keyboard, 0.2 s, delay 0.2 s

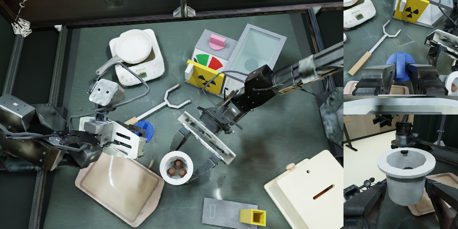R -23 576 91, -69 7 -72, -72 0 70, 53. L -113 552 174, 44 80 42, 88 -27 -40, 16. Camera 732, -6 93 36, 100 7 0

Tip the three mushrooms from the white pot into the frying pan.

R> x12 L> a5 f40 w4 i1 j5 x16
